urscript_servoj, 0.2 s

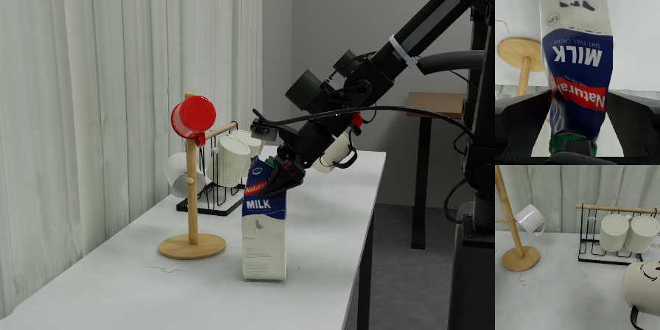R joints 5 89 44 -3 -37 60, 358 -120 193, 47 65 -59, 41 44 80, 4. L joints 4 85 40 -2 -8 -4, 371 306 162, 65 15 -75, -21 98 2, 52. Camera 75 1302 465, 31 -92 -24, -95 -32 0
servoj([0.0870, 1.5587, 0.7700, -0.0459, -0.6457, 1.0494]) # right
rq_move(244) # right
servoj([0.0644, 1.4832, 0.6928, -0.0325, -0.1413, -0.0715]) # left
rq_move(97) # left

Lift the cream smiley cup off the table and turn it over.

servoj([0.0876, 1.7005, 0.7434, 0.3981, -0.8434, 1.6078]) # right
rq_move(255) # right
servoj([0.0636, 1.4995, 0.6686, 0.0209, -0.1197, -0.0567]) # left
rq_move(0) # left
